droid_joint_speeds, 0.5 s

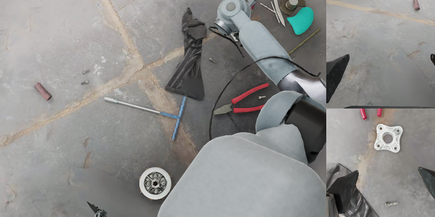R joints -74 61 50 82 103 -14 73, 273 -595 102, 3 -27 -96, -100 7 -5, 81. L joints 113 -75 -30 -122 -10 15 1, 304 211 234, 81 -12 -58, -14 -99 1, 101. Camera 109 41 1453, 14 -19 -97, -81 -59 0

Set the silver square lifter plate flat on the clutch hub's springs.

[0.19, 0.01, -0.04, -0.31, -0.11, 0.17, -0.02, 0.20, 0.00, 0.00, 0.00, 0.00, 0.00, 0.00, 0.00, 0.00]
